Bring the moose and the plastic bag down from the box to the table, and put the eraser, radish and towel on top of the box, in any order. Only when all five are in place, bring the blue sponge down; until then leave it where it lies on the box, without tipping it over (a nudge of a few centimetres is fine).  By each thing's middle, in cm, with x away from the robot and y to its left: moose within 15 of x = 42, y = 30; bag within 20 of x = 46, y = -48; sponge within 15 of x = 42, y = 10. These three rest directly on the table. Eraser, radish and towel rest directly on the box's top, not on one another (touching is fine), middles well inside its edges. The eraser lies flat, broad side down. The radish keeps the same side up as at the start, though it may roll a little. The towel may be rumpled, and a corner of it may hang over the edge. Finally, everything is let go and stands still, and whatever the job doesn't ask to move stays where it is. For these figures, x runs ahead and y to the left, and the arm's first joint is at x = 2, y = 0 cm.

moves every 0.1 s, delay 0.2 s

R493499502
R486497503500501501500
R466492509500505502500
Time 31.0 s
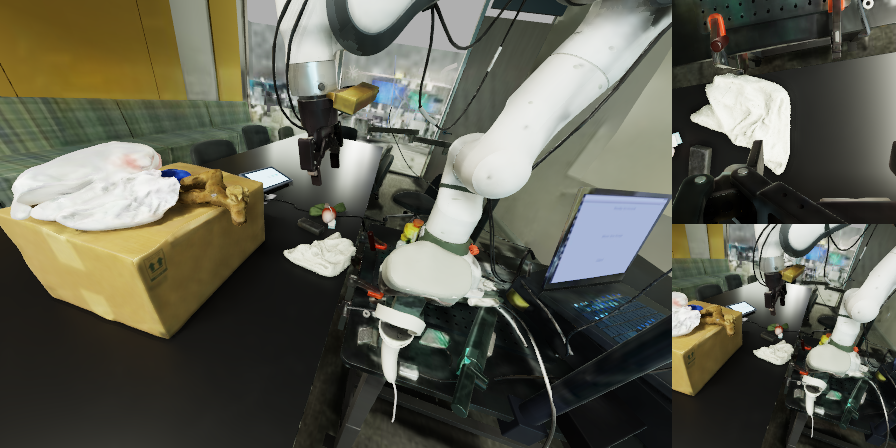C531 R501545371524596511461520410090e598440363

R448488514501508504500
R428484521501514506500
R414483525501519508500
R406482527500524509500
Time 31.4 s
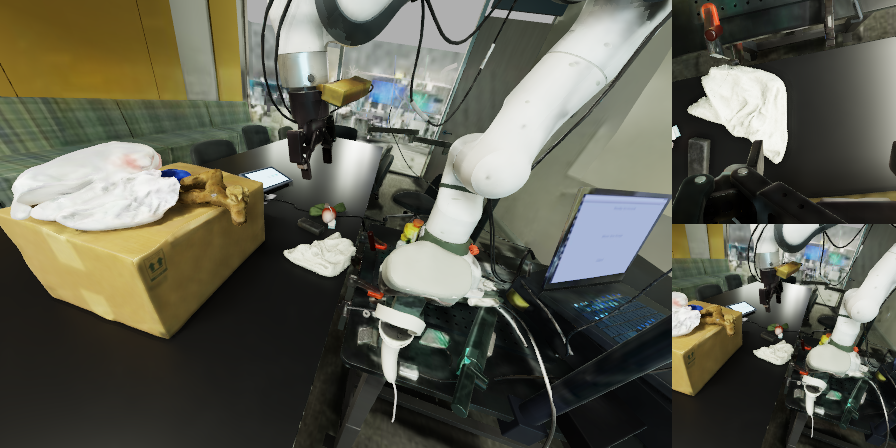C531 R491541372521597510455518412090e591440365

R402482527500526510500
R401483527499528510500
R401484527498528510500
R400491527498527509500
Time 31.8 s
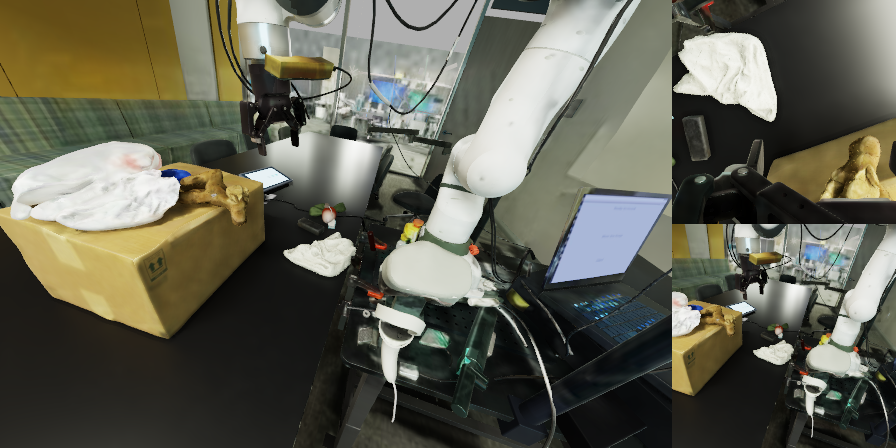C531 R469536378513599506436513424090e577440369

R400498527498525508500
R409514525498520506500
R419529522498516504500
R442534516499511502500
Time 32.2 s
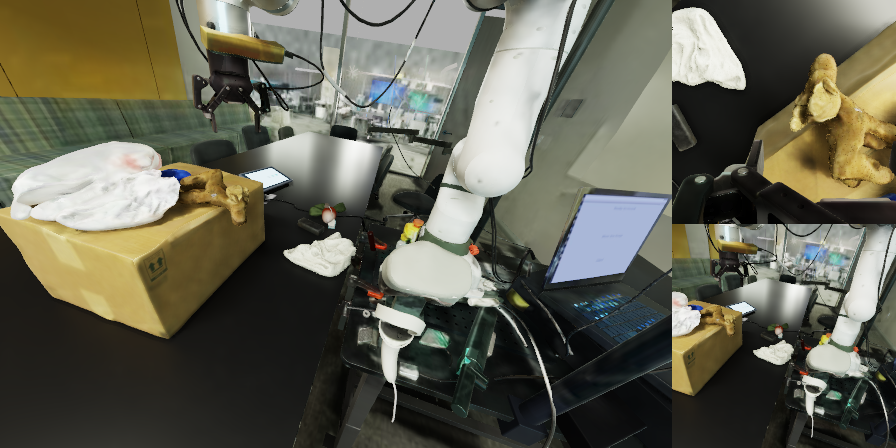C531 R439532386502600501417503445090e557445377

R461533511499506501500
R478521507500503501500
R488509504
R493500504
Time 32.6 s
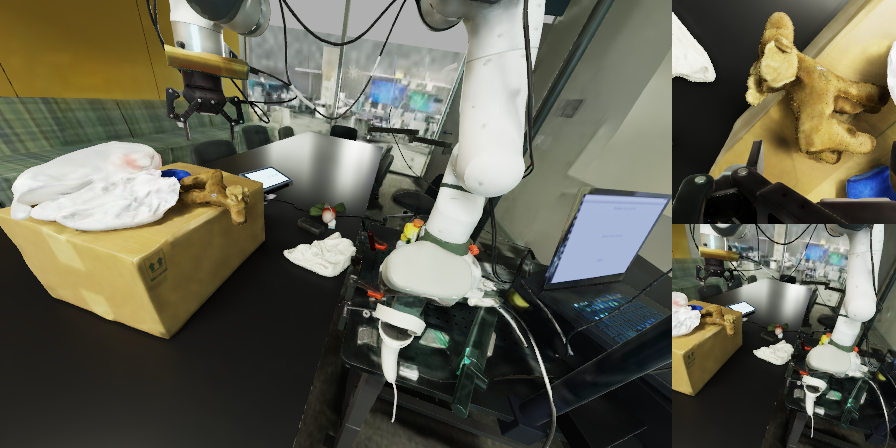C531 R426542389501600498413500451090e544451381

R496497503
R497498503
R499500503
R499501502
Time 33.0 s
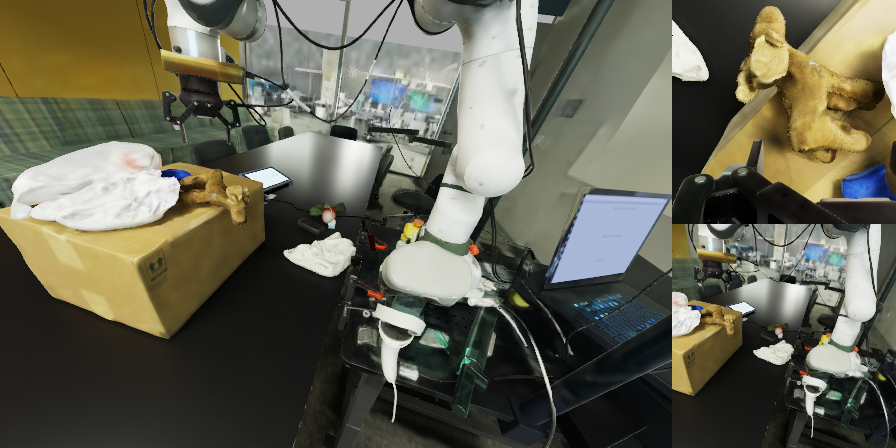C531 R424542389500600498413499452090e543452382

R500501502
hold
hold
hold
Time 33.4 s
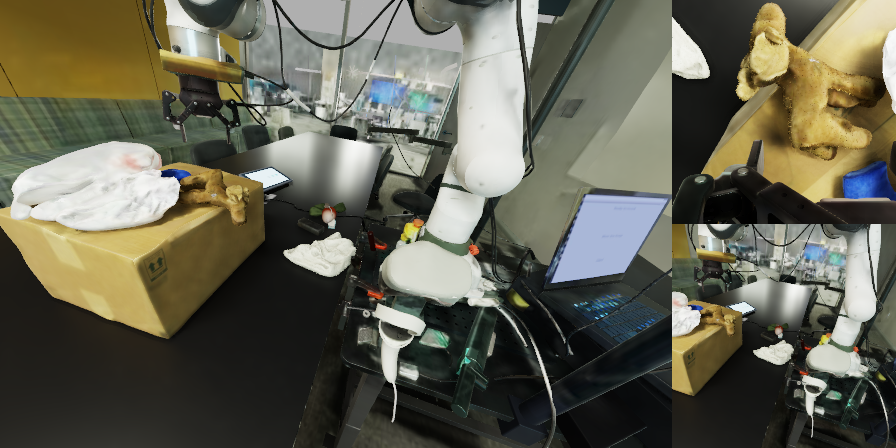C531 R424542390500600499412500452090e543452382

hold
hold
hold
R500507499500500500481
R501514499500500500481
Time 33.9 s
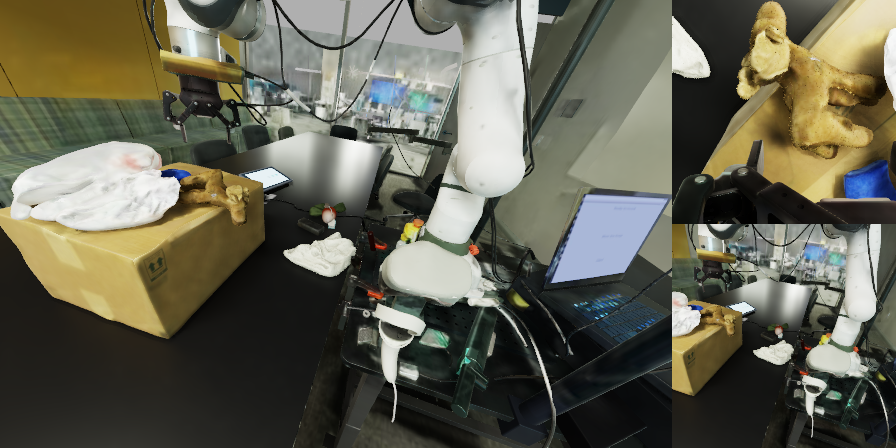C531 R424542390500600500412500452090e542452382

R502532499500501499484
R503548499500502499495
R504556499
R504558499
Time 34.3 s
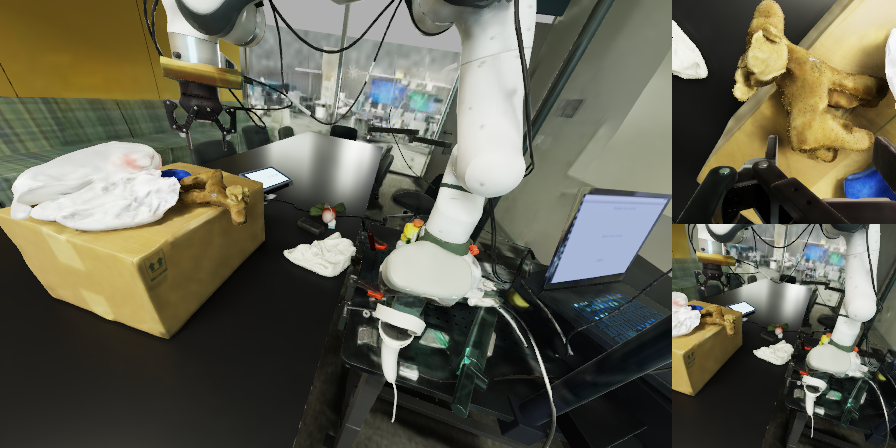C531 R424546390500600499412500453072e541453382

R504549499
R504541499
R504530500
R504524500
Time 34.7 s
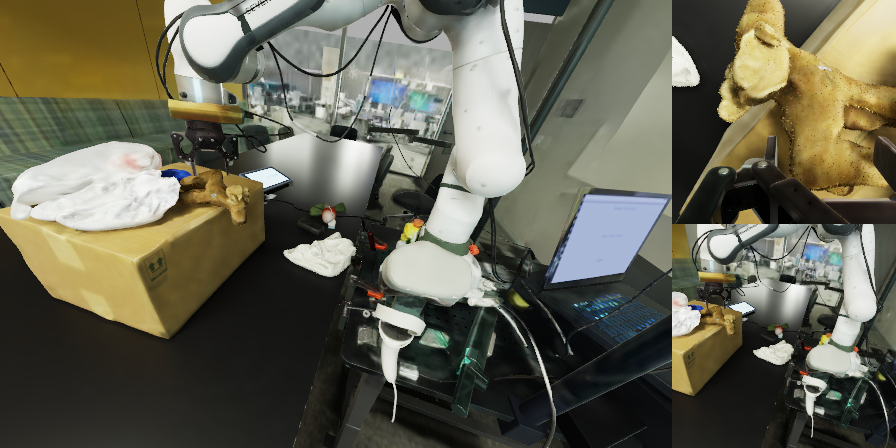C531 R424564390501600499411500453072e537456383

R504518500
R504515500
R504510500
R504505500
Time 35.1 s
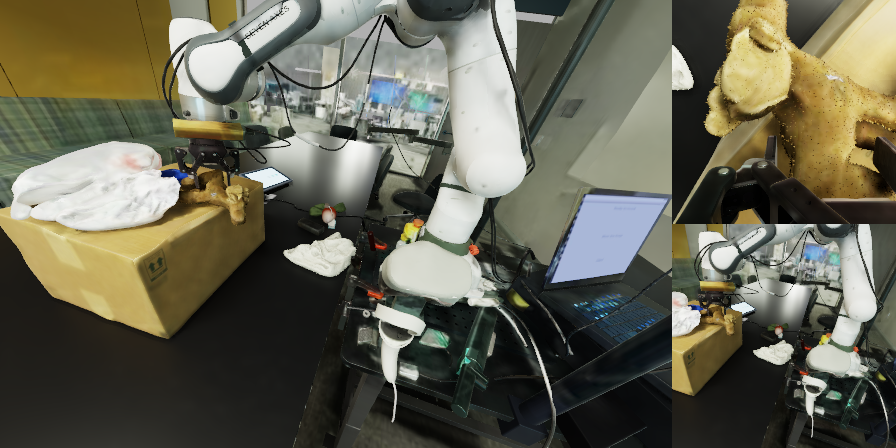C531 R424571390501600499411500453072e534458384

R504503500501501500460
R504502500501501500460
R505502500500500500460
R506502499500500500460
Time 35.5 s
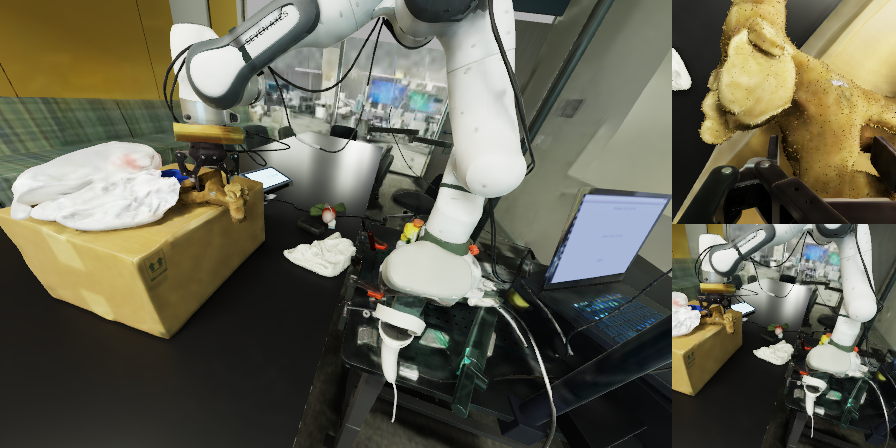C531 R424572390500600500411500454064e534459384

R506502500500500500460
R505502500500500500460
R505502500500500499460
R505502500500500499460
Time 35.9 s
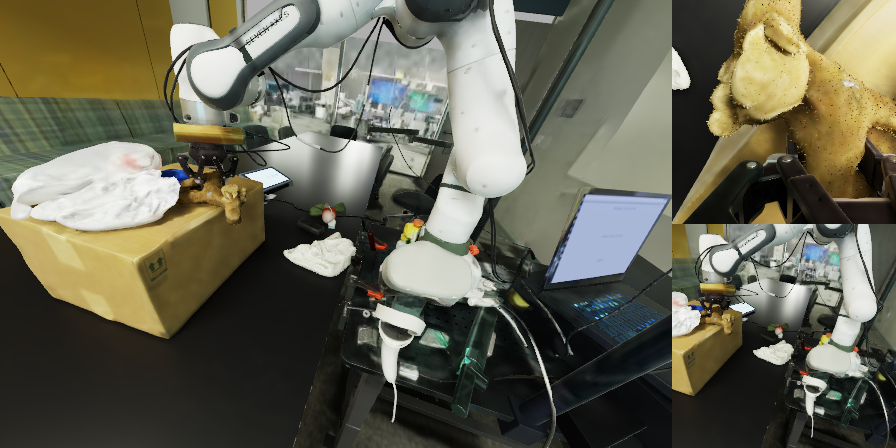C531 R424572390500600500411500454046e534459384

R505501500
R505501500
R504501500
R503502500
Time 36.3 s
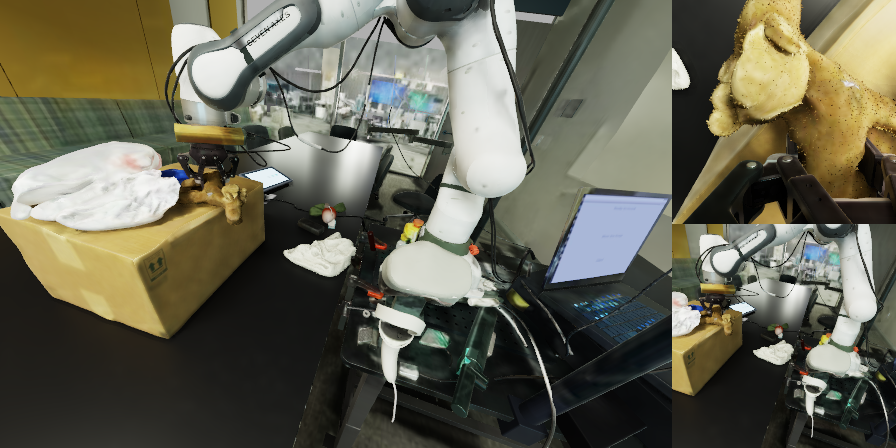C531 R424572390499600500411499454046e534458384

R507500502
R511497504
R522486510
R531476514
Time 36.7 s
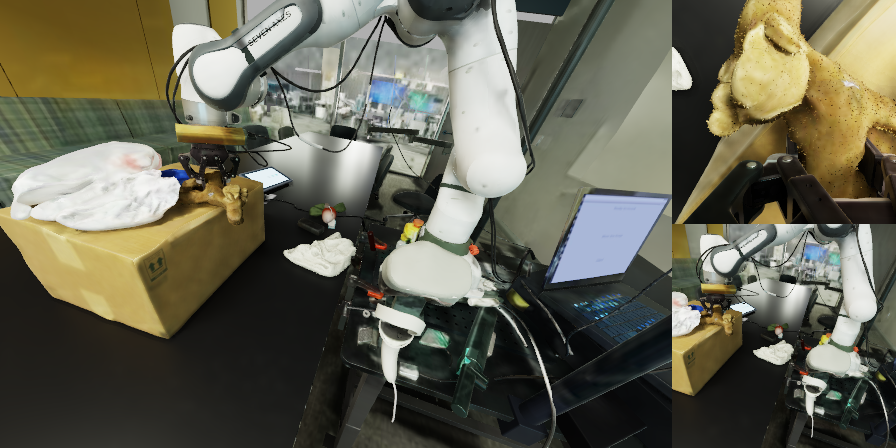C531 R425572390500600500411500454046e535458384

R534463513
R532450508
R523449500
R516454494497499501490
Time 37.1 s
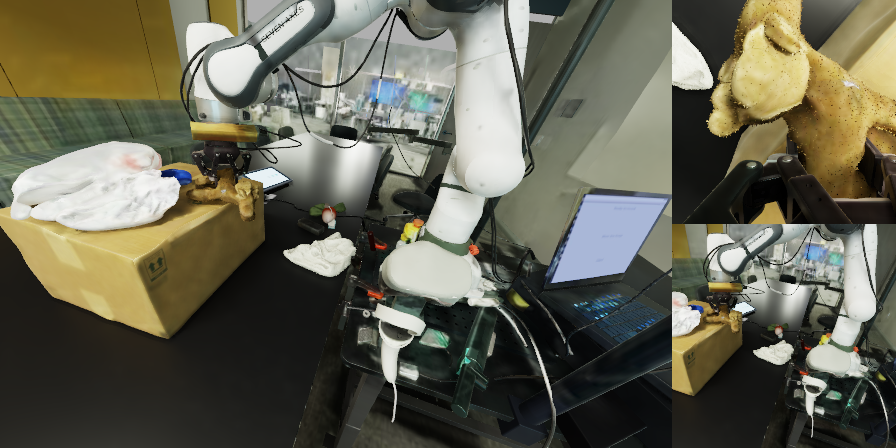C531 R434567394502600502411502455046e542453383

R508467492497499501490
R502478492497498501490
R498486494497498501490
R495488494497498501490
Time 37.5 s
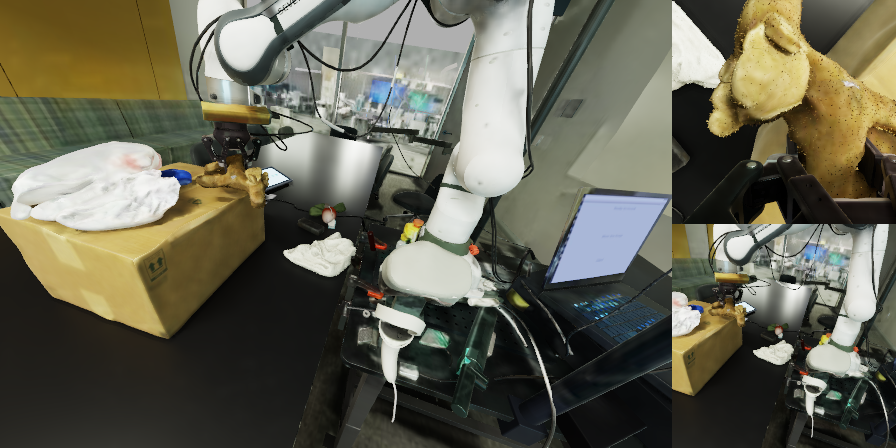C531 R439559394502600503411503455046e548448381

R494488494496498502490
R492487494497498502490
R492487495497499502490
R493489497
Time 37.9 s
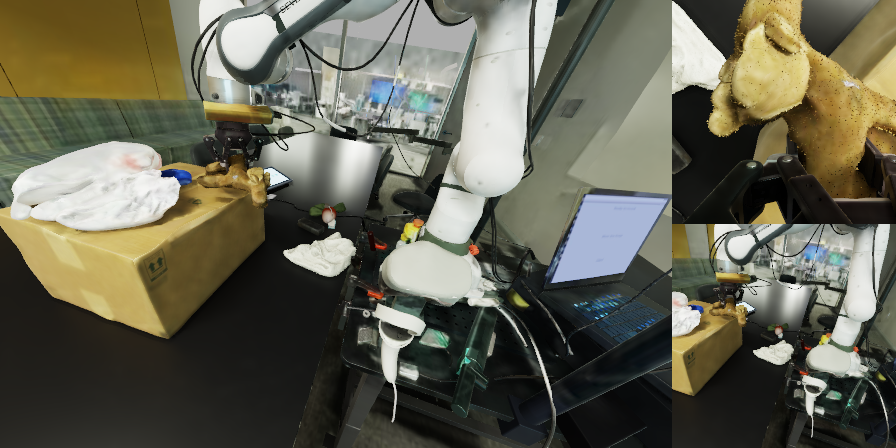C531 R439558393501600501411502455046e550448381

R495493499
R498498500
hold
R500503500
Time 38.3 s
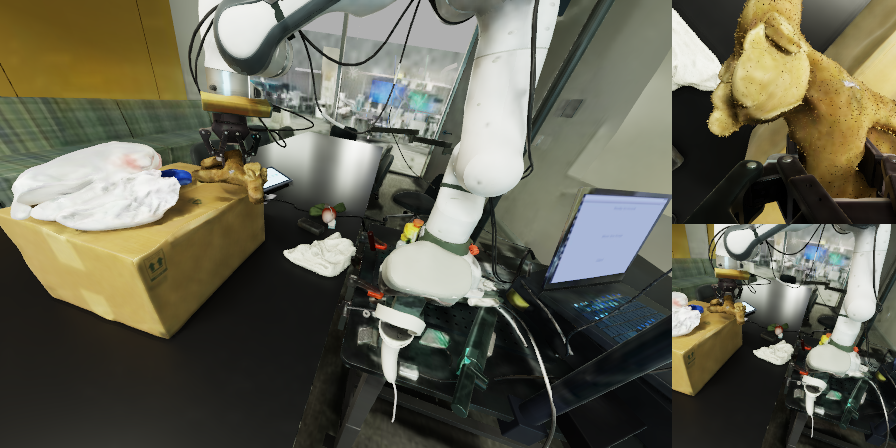C531 R438555393500600500411500454046e550448380

R499503500
R499502500
R499502500
R499502500
R498502500
R498501500
hold
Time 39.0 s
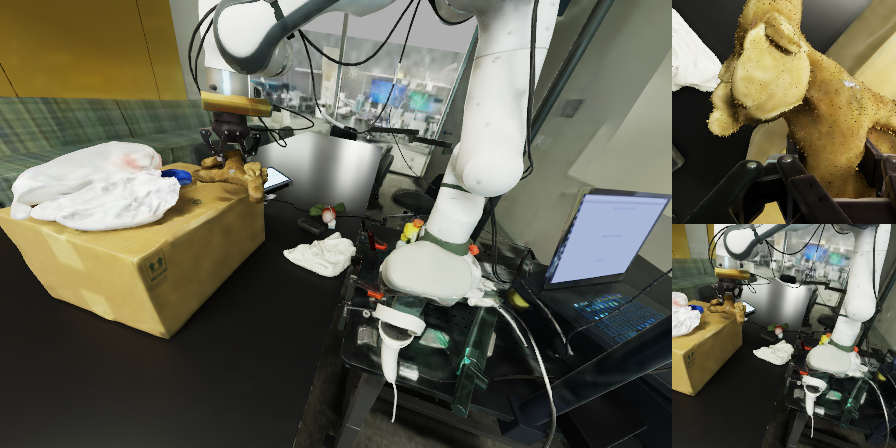C531 R438556393500600500411500454046e550448381

hold
hold
hold
R506502496
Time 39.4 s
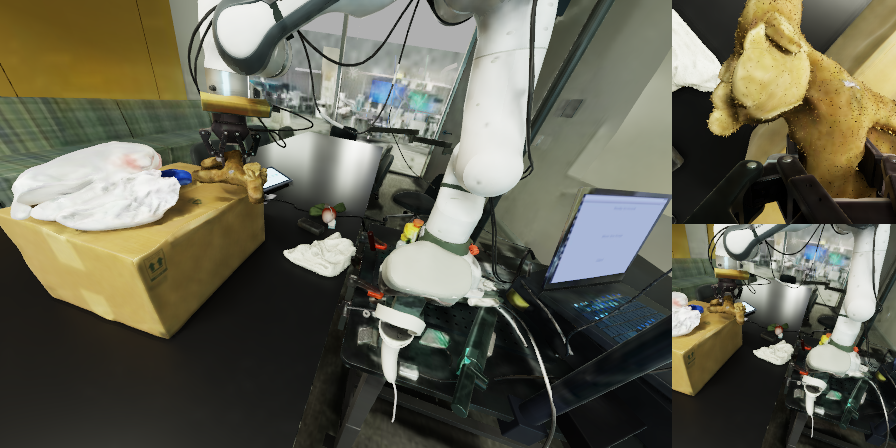C531 R438556393500600499411500454046e550448381

R513505492500499499490
R531511479500497498490
R548516467500496498490
R563523453501493497490
R572527444501490498490
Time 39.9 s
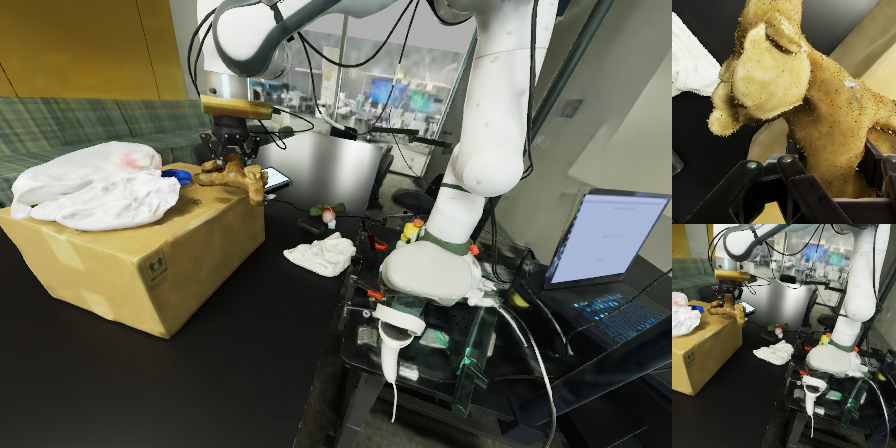C531 R442559388503600498412502453046e551447379

R567539440501488498490
R561550441501486498490
R545564447501486497490
R530575453500485497490
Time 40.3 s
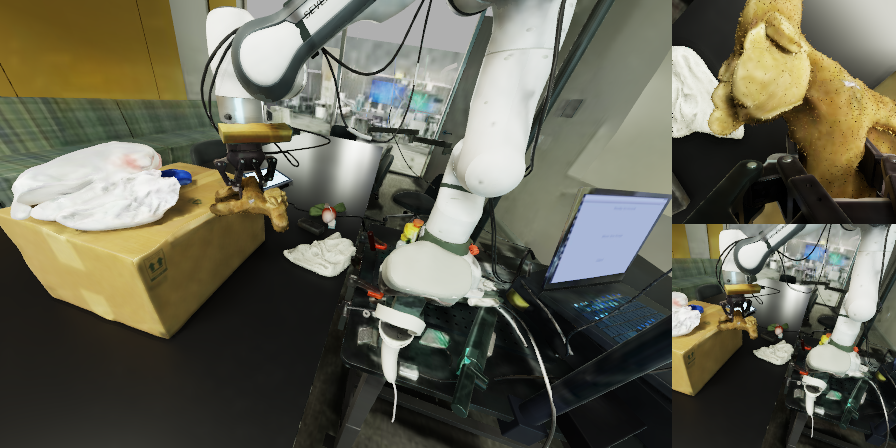C531 R457568373509600498417507445046e555445376

R514585461500485496490
R502592466500485496490
R492598470499487496490
R484600472499489497490
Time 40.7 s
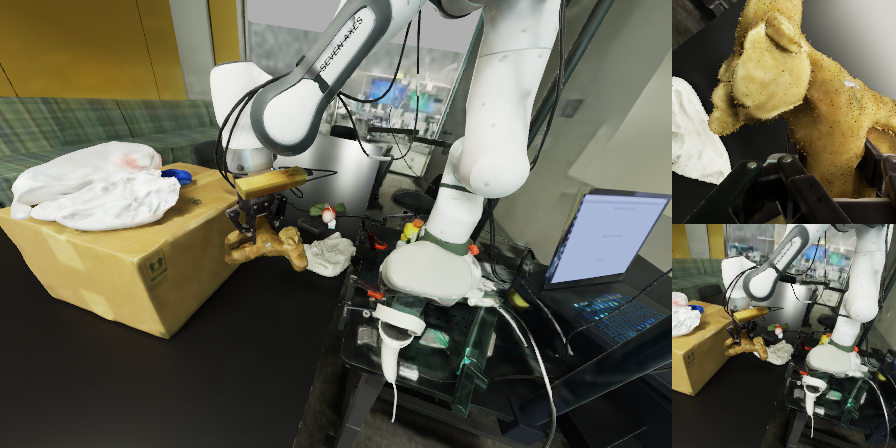C531 R468591356516599499428511431046e546450374

R480594478500492498490
R479587483501494499490
R481570490502496501490
R484555495502497502490
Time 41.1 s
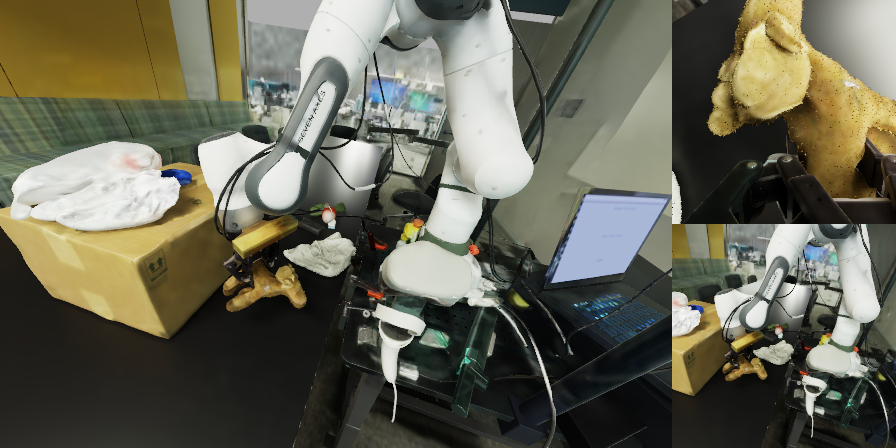C531 R467617348522597498436513424046e527464376

R487538499502498503490
R490526501503498504490
R492514503503499504490
R494507503503499504490
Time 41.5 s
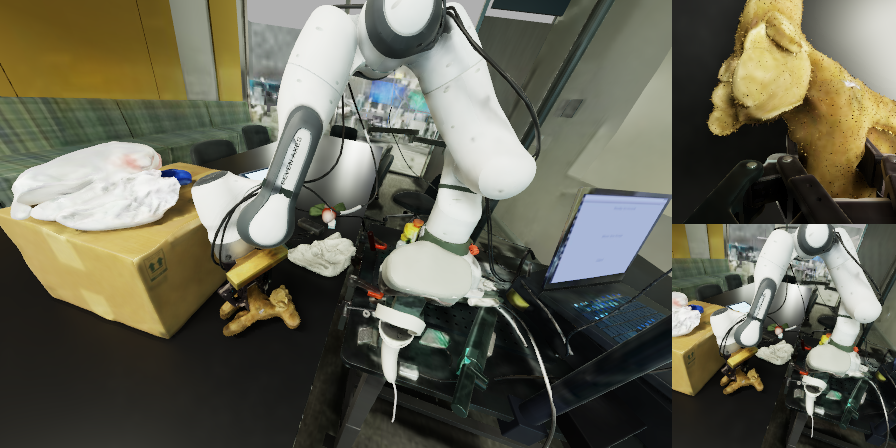C531 R464632346524597497437513423046e518476375

R495504502503499504527
R497504503503499503527
R498504503503499503527
R498504503503499503520
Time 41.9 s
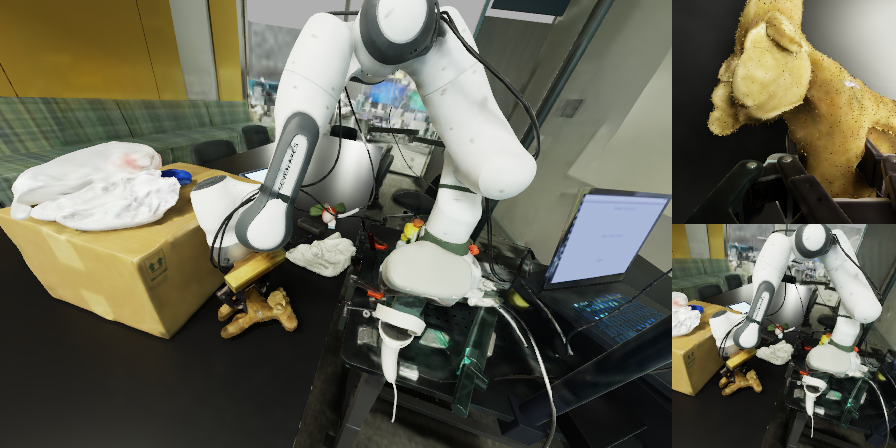C531 R463632346523597497437512423049e517478375

R499503502503499503510
R500502501
hold
R503500501
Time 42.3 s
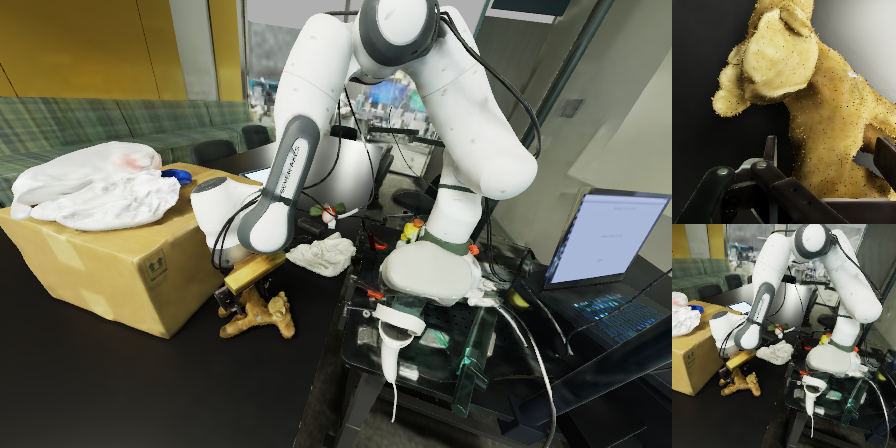C531 R462633346521598499437513423073e516478374

R503499501
R503499502
R502498501
R501498500
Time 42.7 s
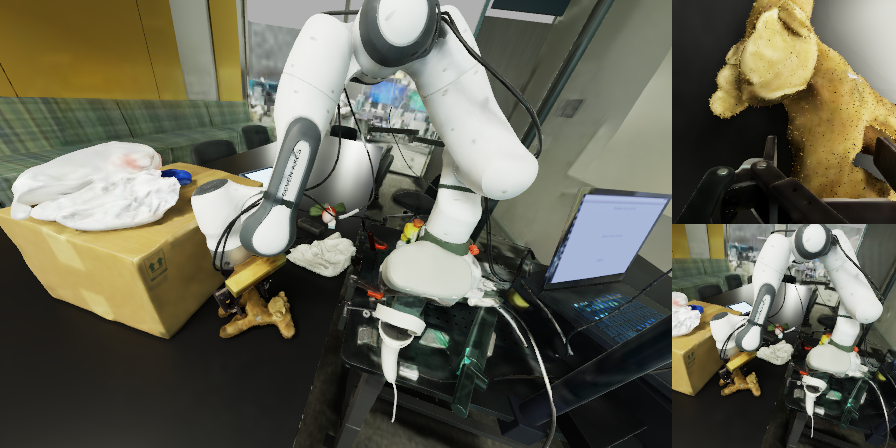C531 R462634346520598500437513423073e516478373

R501497500
R500497500
R500497500
R500497500
R501497500
R501498500
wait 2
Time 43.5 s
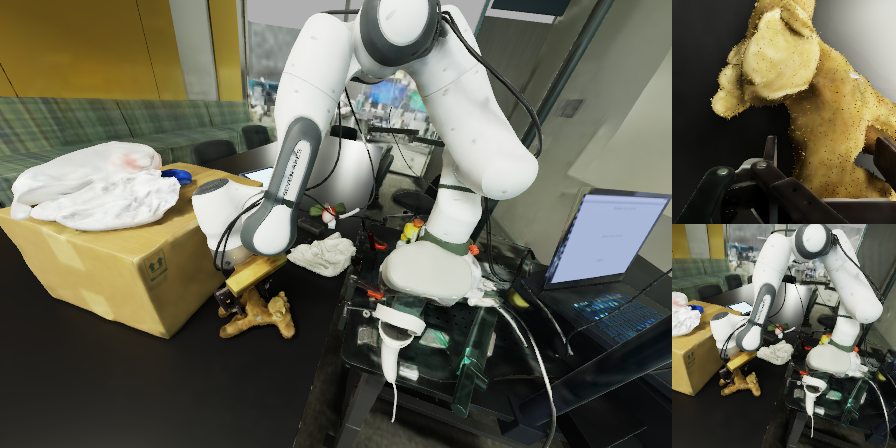C531 R462634347520598500437513423073e517478373

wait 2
R499493500
R497486500
R497472504
R498461509
R507453530500502498500
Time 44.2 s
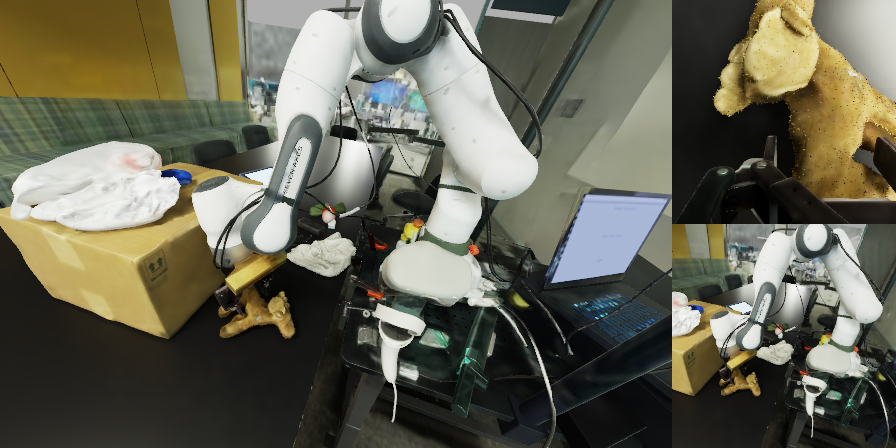C531 R461631347519598500437512423073e518475374

R515450549501504498500
R526458568501507499518
R534467578500510500518
R539476583501512500515
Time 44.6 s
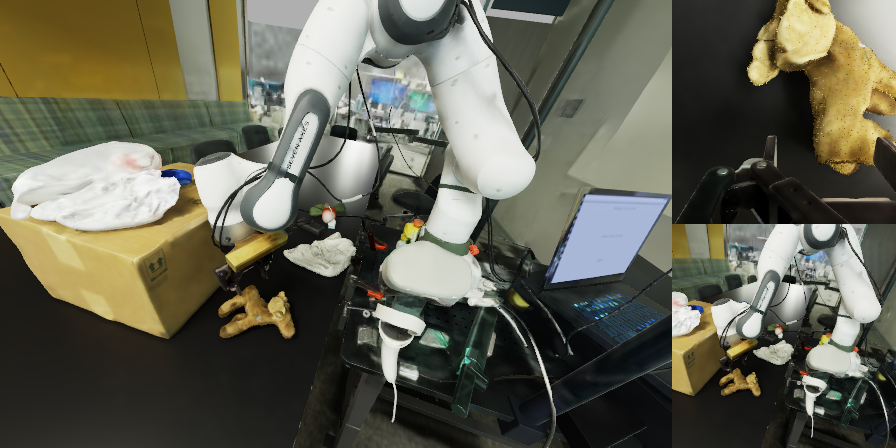C531 R461621356518598501434512426074e524468377

R539482583501514502505
R536486581501517504500
R534487580501518505500
R532487580501519505500
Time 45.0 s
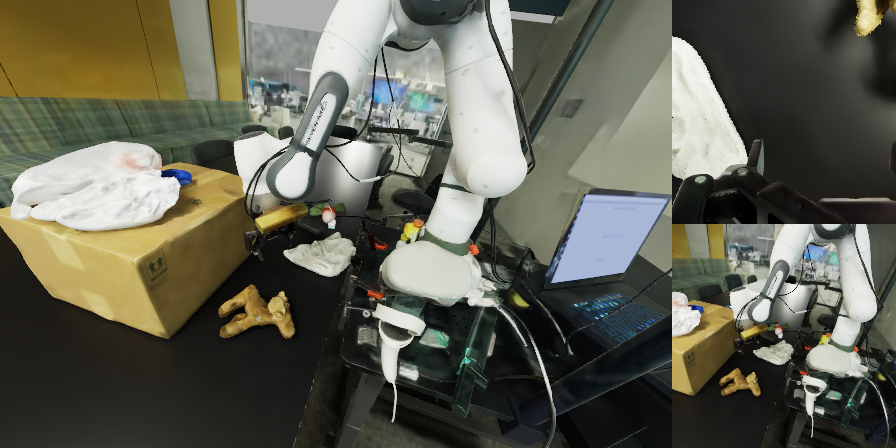C531 R471614382518598502425515435090e533459385

R531486580501520506500
R529486581501521506500
R529487581501521507500
R528487582501521507500
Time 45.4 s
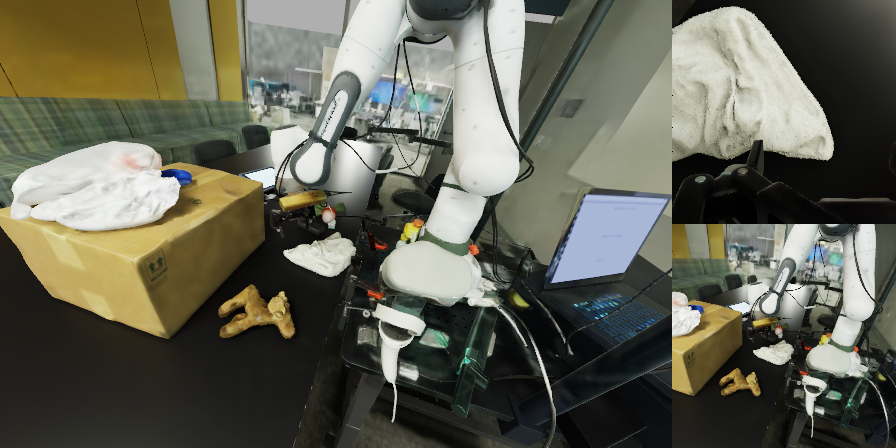C531 R482611408514599501413513453090e541455391

R527488582501521506500
R526489583500521506500
R525490584500520506500
R523491586500518506500
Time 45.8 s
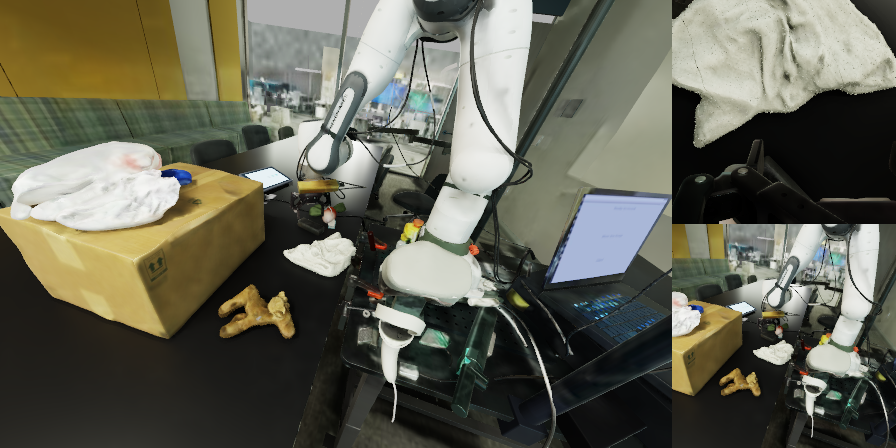C531 R492608433509600500404509475090e548453397

R522492589500517506500
R521494590500515505500
R520498590499513504500
R518502584498510502500
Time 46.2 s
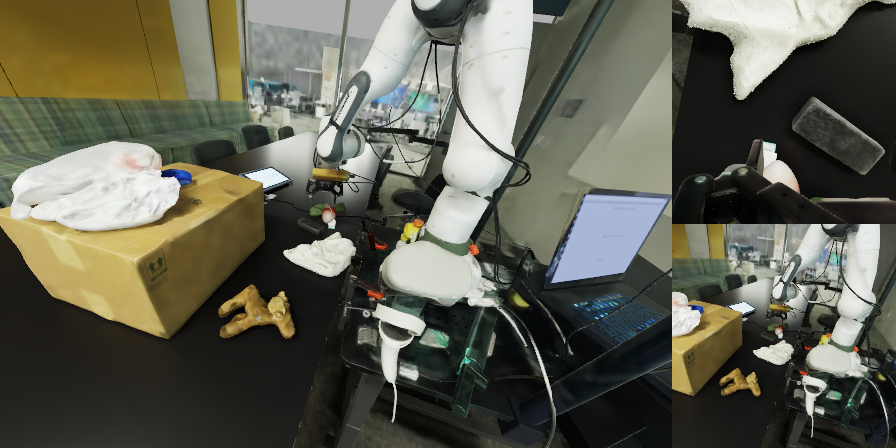C531 R504603462503600501400503497090e554453405

R515506577497508502500
R508509559497504501500
R502512543497501501500
R496512525497499500500
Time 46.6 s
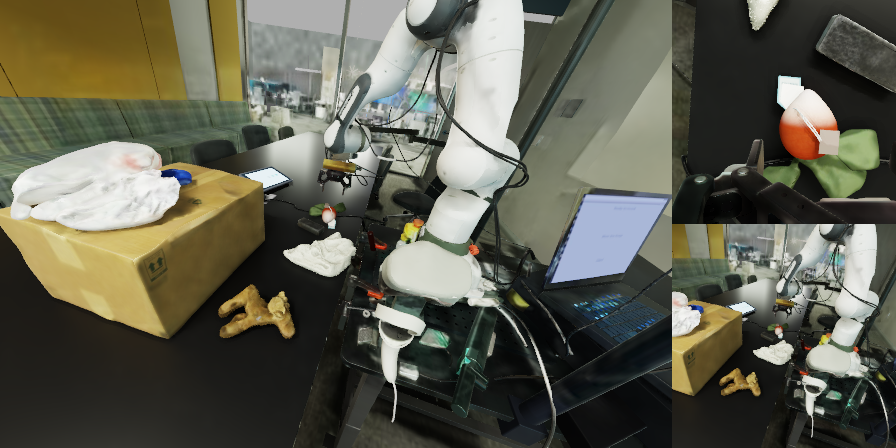C531 R511602482500600502400500508090e556455411

R492510513497499500500
R491508507497499500500
R492505504497499500500
R492504504497499500500
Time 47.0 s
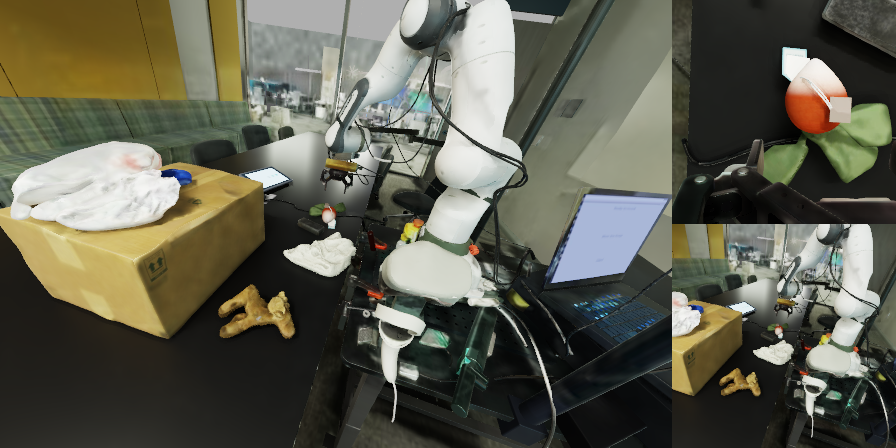C531 R513604490500600502400500509090e556458416

R492504503497499500500
R493504503
R495504503
R498504502
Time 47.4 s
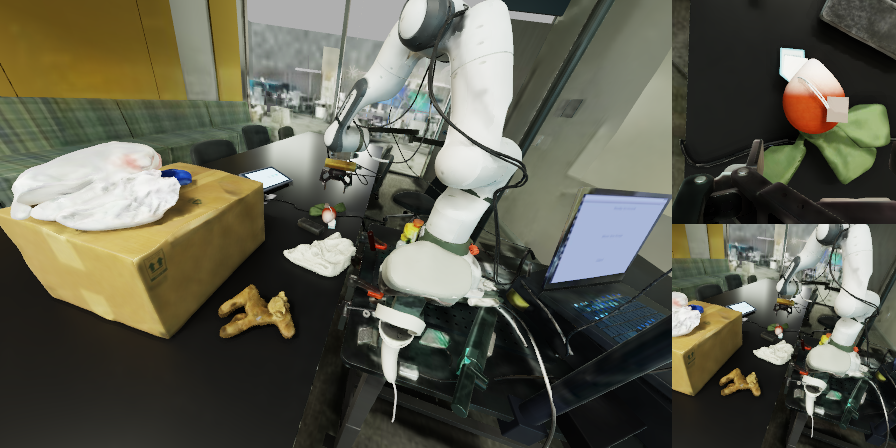C531 R512604490500600500400500509090e555459417

R500502501
hold
R502499500
R501498499
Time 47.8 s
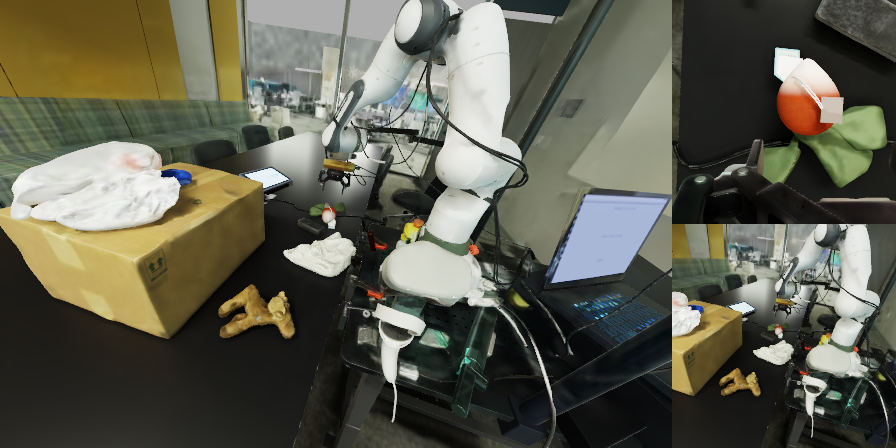C531 R511605491500600500400500508090e554461418

R501498499
R500498499
R500498499
R500498499
R501498499
R501498499
R501505499
R501512499
R501532498
R501552498
R500566500
R497573503
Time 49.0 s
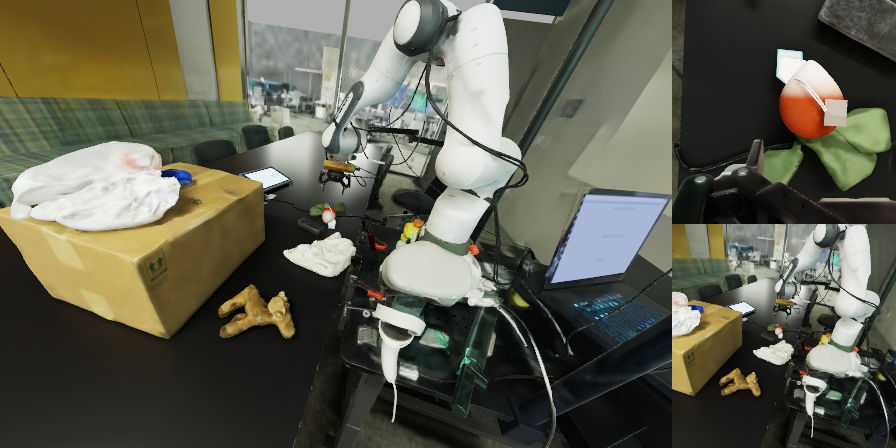C531 R512608490501600499400501508090e553462419

R494565506
R492554508
R491539508502499502500
R491529508502499503500
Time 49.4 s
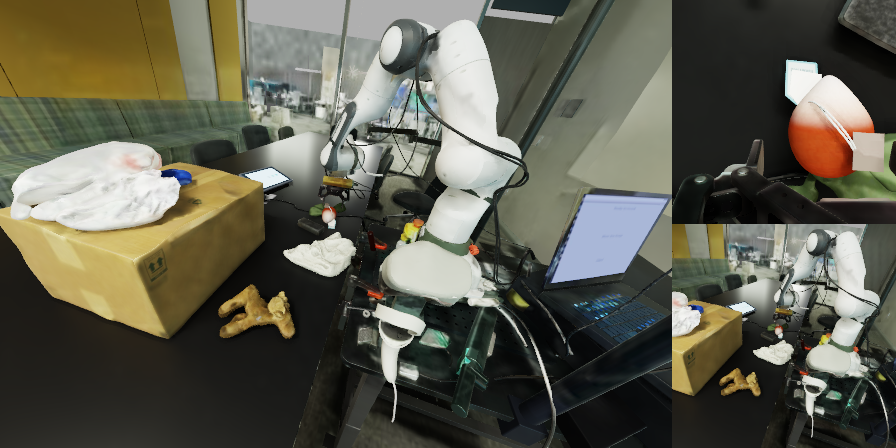C531 R513625489503600498400503508090e548471425

R492518507502499503500
R493512506502500503500
R494508505502500503500
R494507504501500503500
